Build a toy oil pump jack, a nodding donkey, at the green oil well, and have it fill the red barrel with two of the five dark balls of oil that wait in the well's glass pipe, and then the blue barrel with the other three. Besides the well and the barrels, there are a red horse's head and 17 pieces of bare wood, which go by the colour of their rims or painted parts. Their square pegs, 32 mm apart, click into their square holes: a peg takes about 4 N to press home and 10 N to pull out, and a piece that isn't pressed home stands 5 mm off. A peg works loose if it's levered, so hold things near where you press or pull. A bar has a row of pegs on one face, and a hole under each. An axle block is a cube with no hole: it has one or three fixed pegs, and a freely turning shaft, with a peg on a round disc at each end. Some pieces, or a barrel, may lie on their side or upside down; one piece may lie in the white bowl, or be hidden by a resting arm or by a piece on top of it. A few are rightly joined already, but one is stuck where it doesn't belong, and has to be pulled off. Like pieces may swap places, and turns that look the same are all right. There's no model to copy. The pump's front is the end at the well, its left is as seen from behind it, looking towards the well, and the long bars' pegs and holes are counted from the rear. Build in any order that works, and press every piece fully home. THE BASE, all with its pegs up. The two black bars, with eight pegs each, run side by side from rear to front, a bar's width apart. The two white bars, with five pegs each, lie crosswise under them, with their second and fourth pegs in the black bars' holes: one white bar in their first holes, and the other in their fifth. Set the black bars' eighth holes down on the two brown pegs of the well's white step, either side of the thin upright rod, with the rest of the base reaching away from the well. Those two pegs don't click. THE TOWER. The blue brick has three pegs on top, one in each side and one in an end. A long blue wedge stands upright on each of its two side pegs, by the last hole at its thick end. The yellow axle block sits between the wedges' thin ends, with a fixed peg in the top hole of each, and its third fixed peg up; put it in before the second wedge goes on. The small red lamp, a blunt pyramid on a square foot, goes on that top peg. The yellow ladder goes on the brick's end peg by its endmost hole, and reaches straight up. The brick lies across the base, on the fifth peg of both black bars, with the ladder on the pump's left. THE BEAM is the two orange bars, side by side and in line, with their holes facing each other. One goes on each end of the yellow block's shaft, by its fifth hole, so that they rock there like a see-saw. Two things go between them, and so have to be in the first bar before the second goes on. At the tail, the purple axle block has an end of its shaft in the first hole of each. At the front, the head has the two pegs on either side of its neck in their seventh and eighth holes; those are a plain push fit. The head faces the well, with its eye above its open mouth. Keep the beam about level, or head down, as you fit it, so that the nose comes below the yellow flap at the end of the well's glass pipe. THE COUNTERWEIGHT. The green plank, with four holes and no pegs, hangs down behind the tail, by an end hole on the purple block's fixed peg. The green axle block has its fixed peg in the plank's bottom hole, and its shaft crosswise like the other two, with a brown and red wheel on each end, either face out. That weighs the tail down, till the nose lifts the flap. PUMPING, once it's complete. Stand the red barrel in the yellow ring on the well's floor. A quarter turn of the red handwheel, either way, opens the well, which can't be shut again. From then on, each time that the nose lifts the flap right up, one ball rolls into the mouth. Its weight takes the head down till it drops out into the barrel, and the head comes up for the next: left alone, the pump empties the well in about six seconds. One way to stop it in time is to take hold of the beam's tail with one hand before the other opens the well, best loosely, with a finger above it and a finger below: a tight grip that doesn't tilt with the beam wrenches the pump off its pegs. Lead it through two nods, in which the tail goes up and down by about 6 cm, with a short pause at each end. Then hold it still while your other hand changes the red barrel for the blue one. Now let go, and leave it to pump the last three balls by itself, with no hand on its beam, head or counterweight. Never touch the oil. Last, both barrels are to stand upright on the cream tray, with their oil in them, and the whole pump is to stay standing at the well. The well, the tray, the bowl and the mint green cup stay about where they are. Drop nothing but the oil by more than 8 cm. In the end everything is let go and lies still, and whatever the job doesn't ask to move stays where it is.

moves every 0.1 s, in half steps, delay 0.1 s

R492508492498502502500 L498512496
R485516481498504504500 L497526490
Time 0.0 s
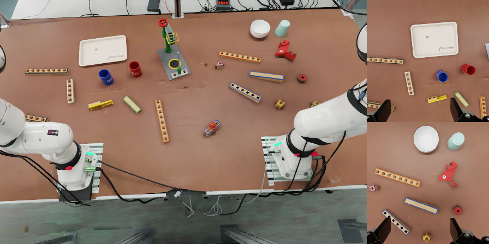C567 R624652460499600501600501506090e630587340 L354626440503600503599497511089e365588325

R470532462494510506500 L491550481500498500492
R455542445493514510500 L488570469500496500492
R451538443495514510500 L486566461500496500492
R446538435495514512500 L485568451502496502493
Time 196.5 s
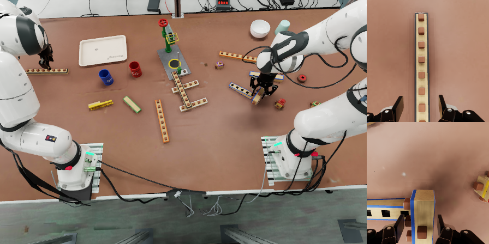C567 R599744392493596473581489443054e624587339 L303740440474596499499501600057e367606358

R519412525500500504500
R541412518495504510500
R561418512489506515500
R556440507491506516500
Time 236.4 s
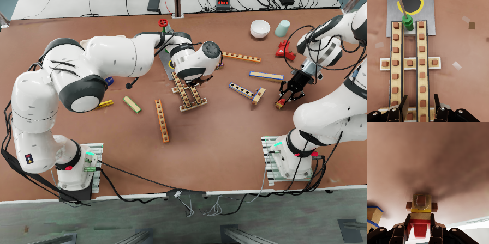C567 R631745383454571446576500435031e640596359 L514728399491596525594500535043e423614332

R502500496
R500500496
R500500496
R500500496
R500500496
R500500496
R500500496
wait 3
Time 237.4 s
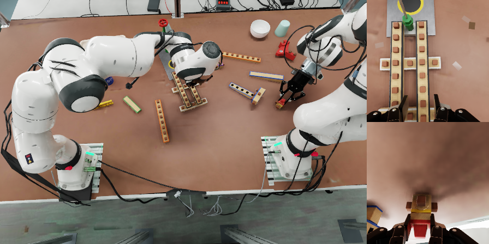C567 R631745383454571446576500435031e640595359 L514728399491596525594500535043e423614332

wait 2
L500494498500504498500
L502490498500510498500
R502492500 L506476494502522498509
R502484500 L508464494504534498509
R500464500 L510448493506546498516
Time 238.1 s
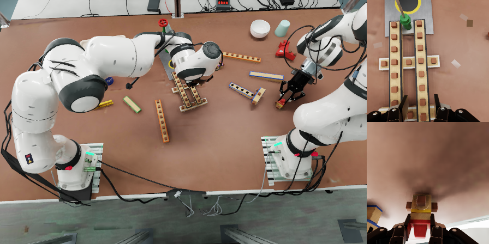C567 R631745383454571446576500435031e640595358 L515727398492597525595500531047e423614332

R498444500 L506438492508554500508
R480426501494504500490 L500434492512558501515
R464416502490508499490 L496434492514558501508
R442420505484510499490 L490440491516554501516
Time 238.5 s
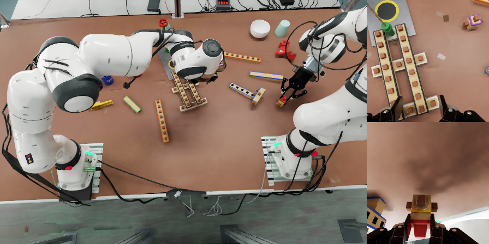C567 R630738383454570446575498434031e639593354 L519720396498596527600500508063e421611331

R425430508482512499490 L488446491514550503509
R417440511480514499490 L486454491514544503508
R409448517480516501490 L488456493514542503508
R405448520478518501490 L490458495516542503508
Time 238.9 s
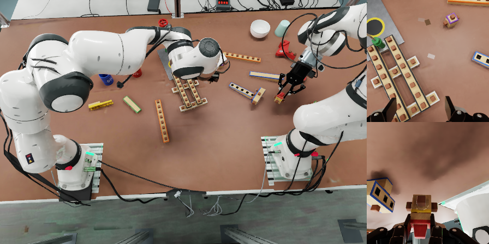C567 R621728382454567441572489432031e636590347 L521713395504595531599501486076e417607329

R404448524476520501490 L490458495516542503508
R426460526484516503490 L486468495512532501500
R426458528484516503490 L486466495512532501505
R420454527482516503490 L488464495514534503500
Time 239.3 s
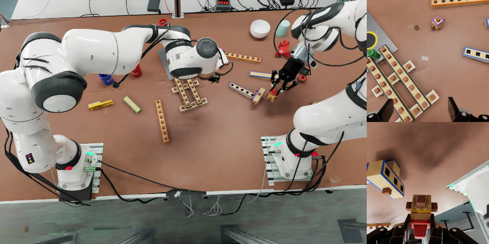C567 R610722383452562438567480429031e633589347 L522709394508594533595503470084e415605327

R408446527478518503490 L490460495516538503500
R424456526482514503490 L488466495514530503500
R422456526482514503490 L488464495514532503500
R418452527480514503490 L488462495516534503500
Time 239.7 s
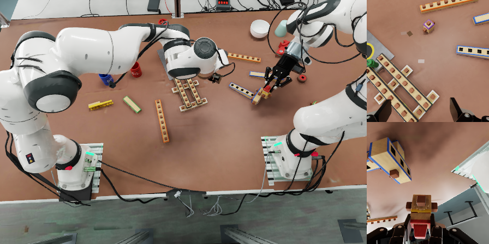C567 R600716384450557435562471427031e632589347 L523705393511593535591505458088e413603326

R406446529476516501490 L490460495518538503500
R424458528482512503490 L488466495514530503500
R422458530482512503490 L486466493516532503500
R416456529480514503490 L488464493516534503500
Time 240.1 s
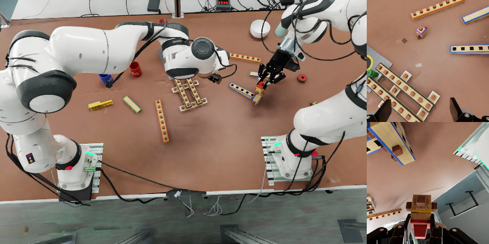C567 R590710385448553432557463427031e630589347 L524700392515591538584509446088e411601325

R406448531474516502490 L490460491518538503500
R424460528480512503490 L488466493516530503500
R422460530478512503490 L488464493516530503500
R416458531476512503490 L488464493518534505500
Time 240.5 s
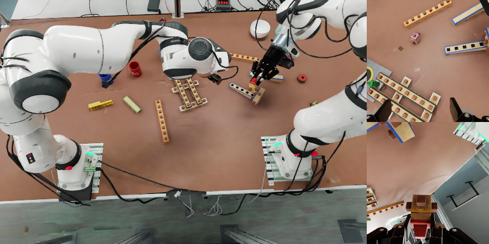C567 R580704386447548430552454428031e629589347 L526696391519590540576513436088e409599324

R404452532472514502490 L490460491520538505500
R422466534478510505490 L488468493516530503500
R420466533478510505490 L488466491516530503500
R414464535474510504490 L488464491518532505500
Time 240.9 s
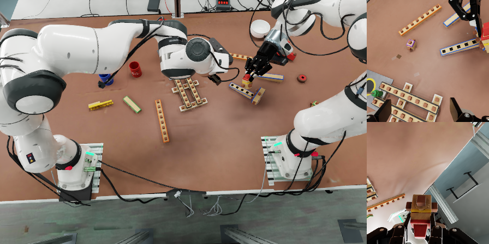C567 R570697386445544429547446430031e627590347 L527692390522588542567518428088e407598323

R404458536470512502490 L490460491522536505500
R420468535476510505490 L488466491518530503500
R418468537474508504490 L489466489518530505500
R414464537472510504490 L489464489520532505500
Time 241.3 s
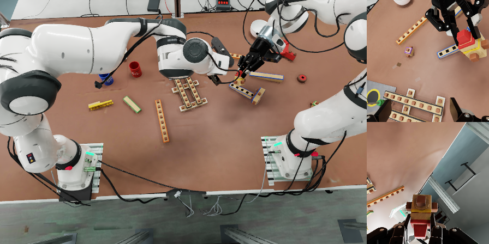C567 R560692387443539427543438434031e625590348 L528688390525586544557523421088e405597322

R403456540468510502490 L491460489522536505500
R422466537474508504490 L488468491518528505500
R418464537474508504490 L489464489520532505500
R420464537474508504490 L489462489522534507500
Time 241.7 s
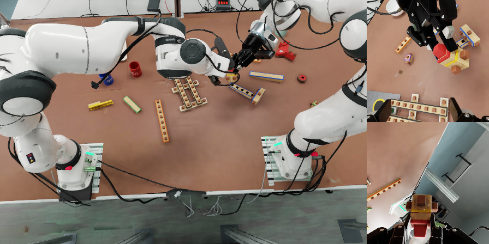C567 R550686388442533425538430440031e623591351 L529684389529584546546530416088e403595321

R418464539474508504490 L491462489522534505500
R434472536480506507490 L488468491518526505500
R442478537482506507490 L489464489520530505500
R450480535481506509490 L491462487524534507500
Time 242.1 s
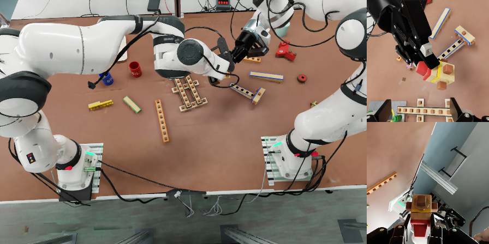C567 R542682389441528424535424445031e622592353 L530680388532582548534537414088e401594320

R454482535481506509490 L491462487524534507500
R462486534485504509490 L489464485522532507500
R468492532489504509490 L489468487520528505500
R474494531491504512490 L489470489520526505500
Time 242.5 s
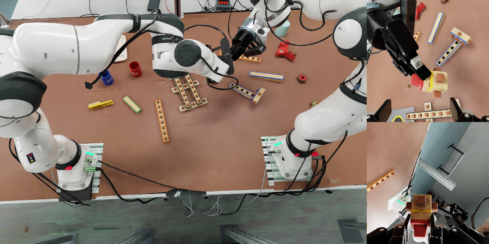C567 R539680390441526423533421448031e621593354 L532675387535579549522544413088e400594319

R476494531491504512490 L487474489518526505500
R476494531491504512490 L487478489516522505500
R476494531491504512490 L486478491516520503500
R480498527491504510490 L486478491516520503500
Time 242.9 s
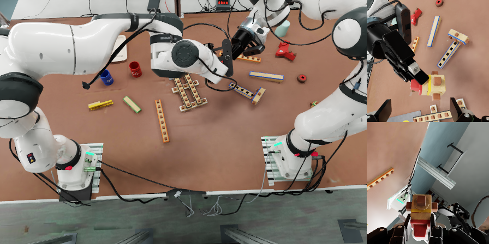C567 R538679391440525424534421448031e621594356 L532672386538578550513549414088e399593318

R489504519494502506490 L486482491514518503500
R495506512496502504490 L484486491512514503500
R500504504 L482490491510510501500
L482492491508510500500
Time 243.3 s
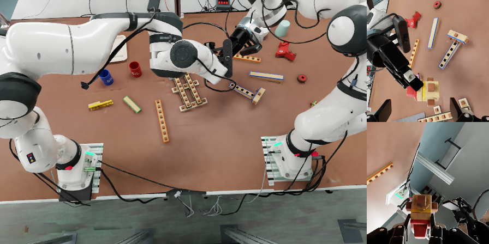C567 R535679394439520424536421451031e620596360 L533671386539577551509552415088e398593318

R504496496 L482494493508508500500
R504494496 L484492493508508500500
R504496496 L484494493506506500500
R502496494 L486496493
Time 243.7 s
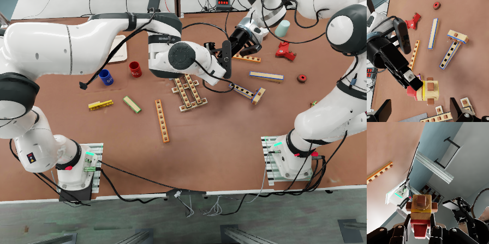C567 R535680394438519424536421451031e620596360 L532670386540575552507554416088e397592317

R502496494 L492498496
R502496494
R502496494
R502498494 L506502502
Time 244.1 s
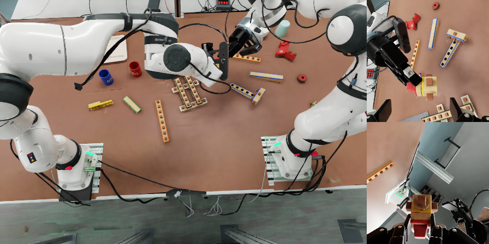C567 R535679394438520424536421451031e620596360 L530669385541575552506555417088e395591316

R504500494 L506502502
R502504494 L506502502
R502504496 L506502502
R502504500 L506502502
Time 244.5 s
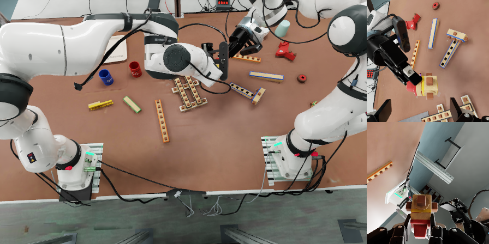C567 R536678393439520424536421450031e620596359 L530669385541575552505555417088e395591316

R500504502 L506502502
R500504504 L506502502
R500504504 L506502502
R500504504 L506502502
R498504502 L506502502
R498502502 L506502502
L506502502
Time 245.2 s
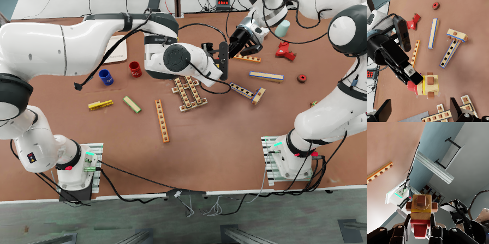C567 R536679393438520424536421450031e621595359 L530669385541575552506555417088e395591316

L506502502
L506502502
L504500502
L502500500
